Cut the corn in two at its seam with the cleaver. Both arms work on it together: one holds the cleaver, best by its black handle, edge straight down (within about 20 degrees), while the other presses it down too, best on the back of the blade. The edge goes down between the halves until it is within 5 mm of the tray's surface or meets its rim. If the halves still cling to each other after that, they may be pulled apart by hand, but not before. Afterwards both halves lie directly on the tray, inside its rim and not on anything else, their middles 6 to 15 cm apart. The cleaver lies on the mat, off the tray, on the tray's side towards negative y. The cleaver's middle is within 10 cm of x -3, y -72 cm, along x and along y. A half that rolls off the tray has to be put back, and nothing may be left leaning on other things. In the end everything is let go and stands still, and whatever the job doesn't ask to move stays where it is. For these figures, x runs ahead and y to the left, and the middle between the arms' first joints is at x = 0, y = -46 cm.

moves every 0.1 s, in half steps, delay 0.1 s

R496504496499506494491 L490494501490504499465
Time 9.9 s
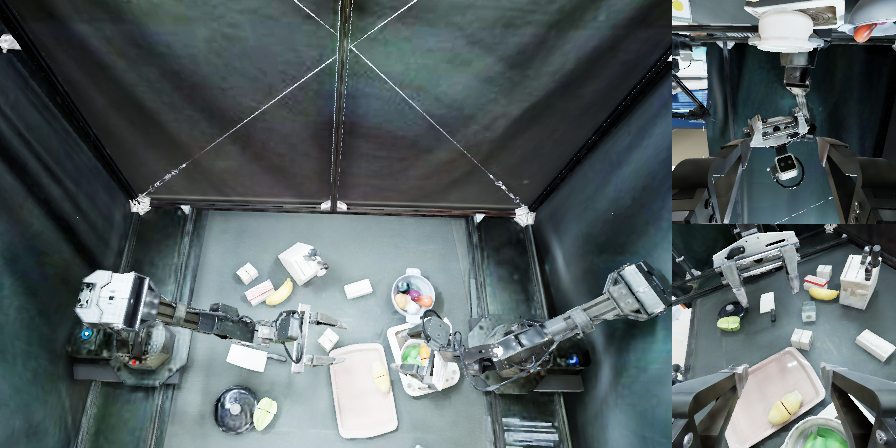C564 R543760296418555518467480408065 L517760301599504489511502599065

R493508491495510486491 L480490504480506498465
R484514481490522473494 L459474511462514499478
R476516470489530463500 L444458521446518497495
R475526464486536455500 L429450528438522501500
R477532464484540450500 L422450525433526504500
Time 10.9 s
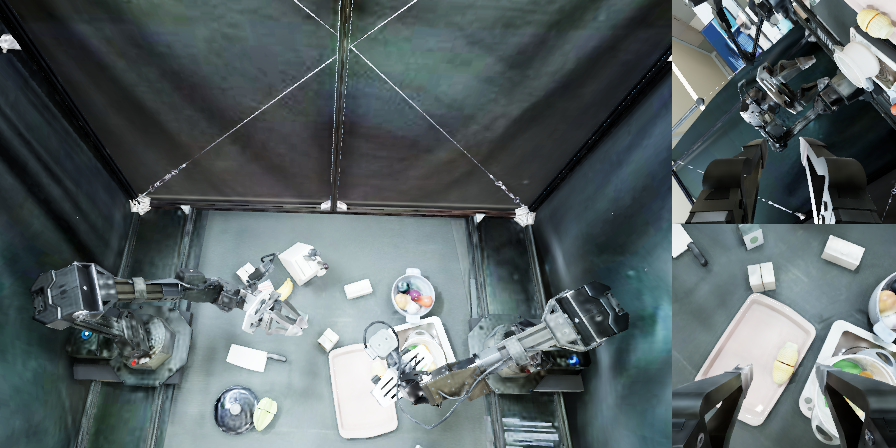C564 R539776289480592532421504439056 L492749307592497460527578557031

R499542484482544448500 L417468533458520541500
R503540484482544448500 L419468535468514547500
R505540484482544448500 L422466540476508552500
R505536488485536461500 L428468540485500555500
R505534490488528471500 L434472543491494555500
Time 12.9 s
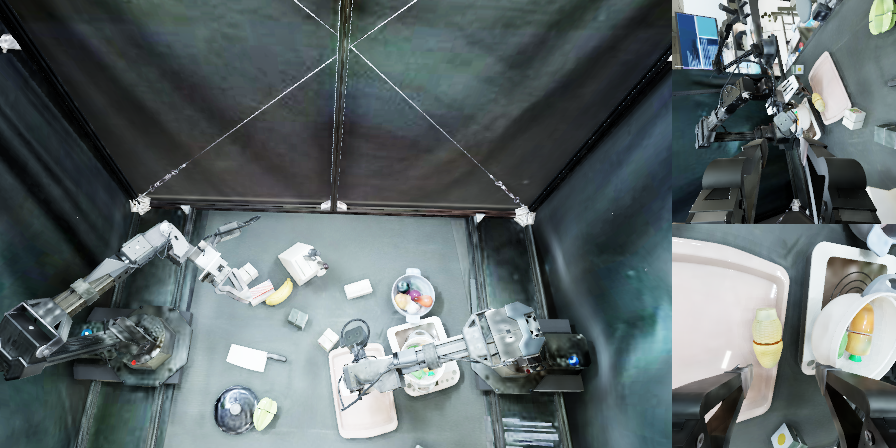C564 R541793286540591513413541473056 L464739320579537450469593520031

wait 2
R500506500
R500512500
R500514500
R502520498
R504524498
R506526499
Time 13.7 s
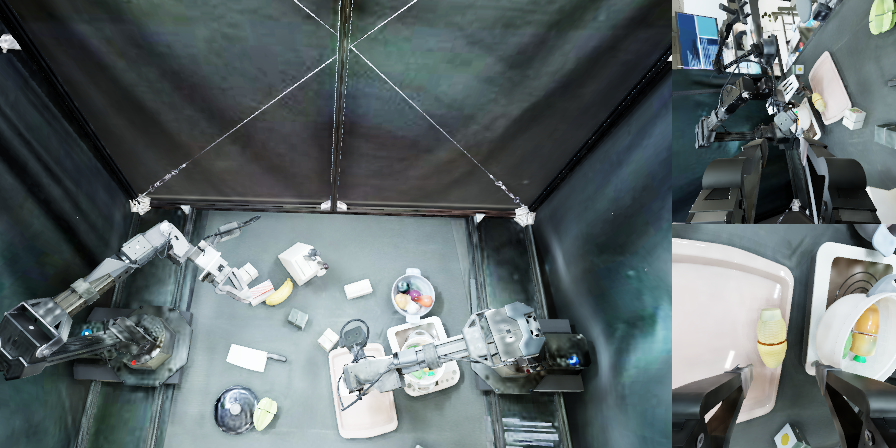C564 R540793285538592512412539473055 L464739320579537450469593520031

R510530501
R512530501
R512530501
R512530501
R514532501
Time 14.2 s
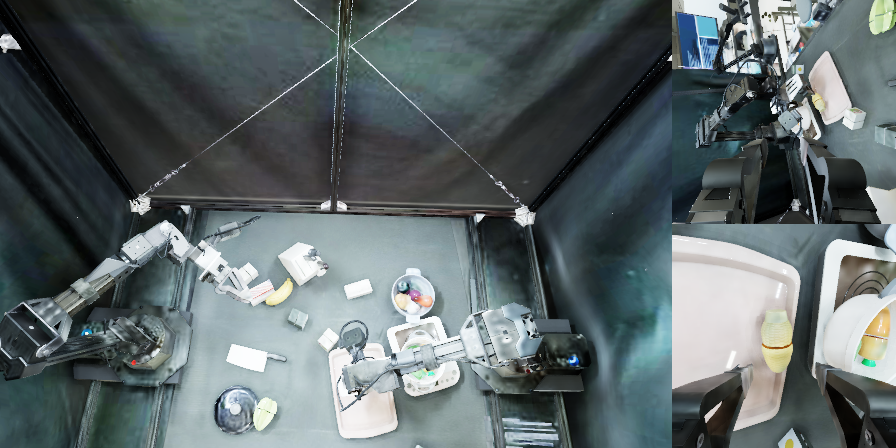C564 R540796285537592512412539473055 L464739320579537450469593520031

R514530501
R512528501
R512528501
R512528501
R512528501
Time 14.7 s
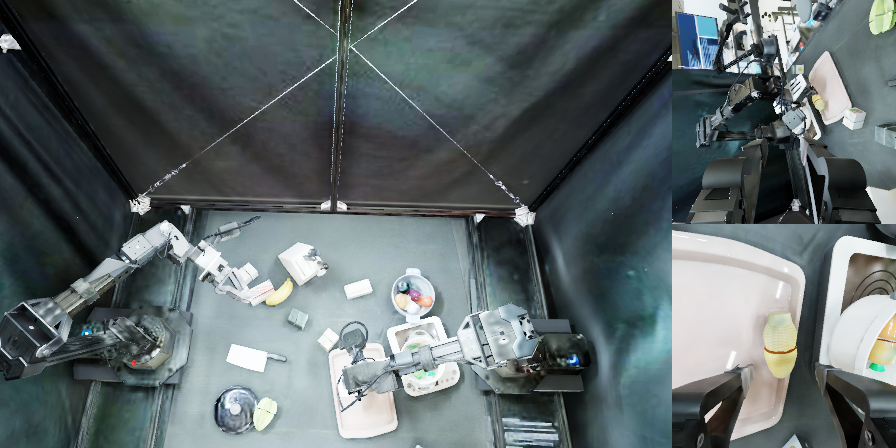C564 R540799285537592512412539473055 L464739320579537450469593520031

R512526501
R512526501
R512526501
R512528501
R514528501
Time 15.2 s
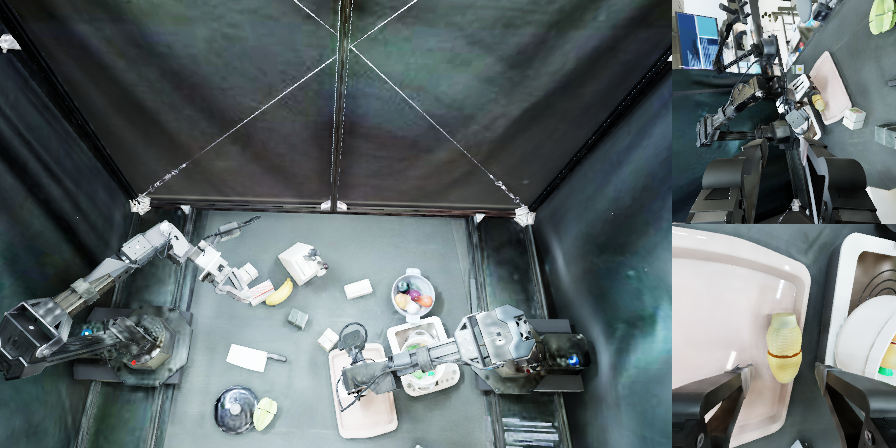C564 R540802285537592512412539473055 L464739320579537450469593520031

R514526501
R514526501
R514526501
R514526501
R514526501
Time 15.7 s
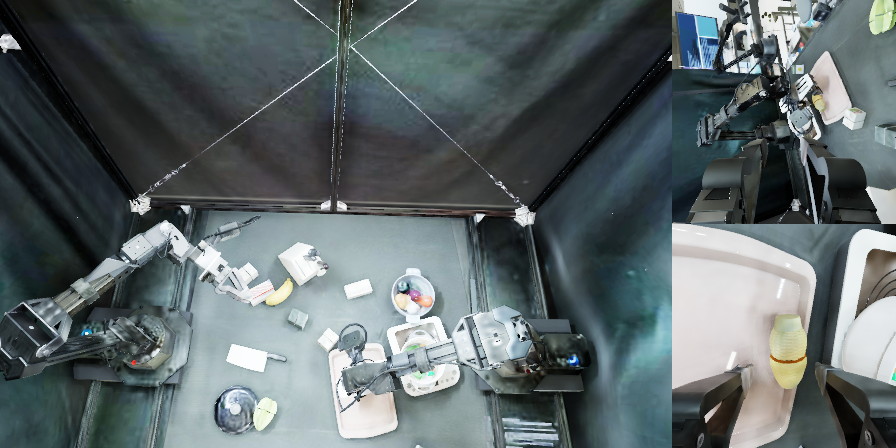C564 R540805285537592512412539473055 L464739320579537450469593520031

R514526501
R514526501
R514526501
R514526501
R514528501
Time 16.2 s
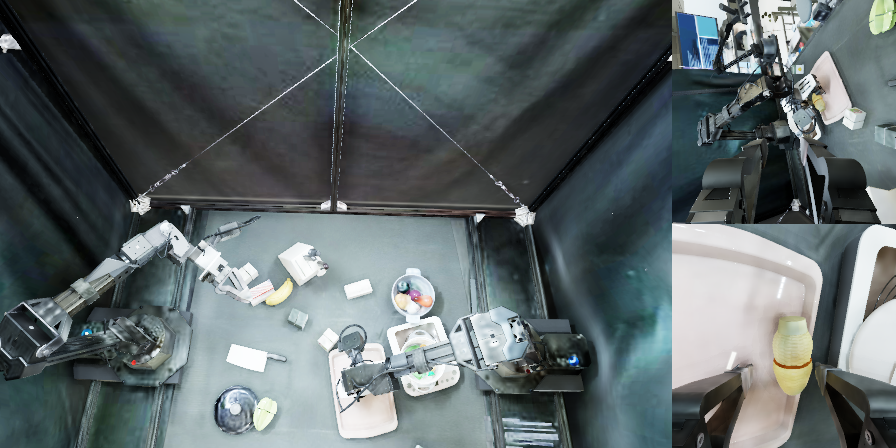C564 R540807285537592512412539473055 L464739320579537450469593520031

R514526501
R500500500500500500500
R500500500
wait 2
R506502502500500498493
R512502503501498494493
R512502503502498494471
